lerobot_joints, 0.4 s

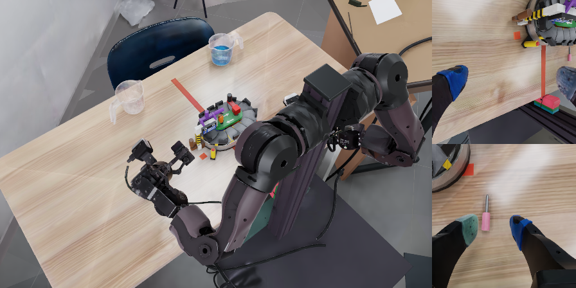R joints -33 11 -12 108 12 -24 -17, 198 -147 61, 67 -6 -74, -8 -100 0, 33. L joints 13 -48 -16 96 -82 -14 66, 239 242 155, 41 -52 -75, -7 -84 54, 92. Camera -261 462 1105, 43 -31 -85, -59 -81 0
{"right_j1.pos": -33.0, "right_j2.pos": 10.7, "right_j3.pos": -12.4, "right_j4.pos": 108.0, "right_j5.pos": 11.8, "right_j6.pos": -24.2, "right_j7.pos": -17.0, "right_grip.pos": 36, "left_j1.pos": 12.6, "left_j2.pos": -47.5, "left_j3.pos": -15.8, "left_j4.pos": 95.8, "left_j5.pos": -81.7, "left_j6.pos": -13.5, "left_j7.pos": 66.2, "left_grip.pos": 100}

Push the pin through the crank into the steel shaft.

{"right_j1.pos": -36.6, "right_j2.pos": 8.3, "right_j3.pos": -14.2, "right_j4.pos": 106.2, "right_j5.pos": 10.5, "right_j6.pos": -25.6, "right_j7.pos": -11.7, "right_grip.pos": 36, "left_j1.pos": 12.6, "left_j2.pos": -47.5, "left_j3.pos": -15.8, "left_j4.pos": 95.8, "left_j5.pos": -81.7, "left_j6.pos": -13.5, "left_j7.pos": 66.2, "left_grip.pos": 100}
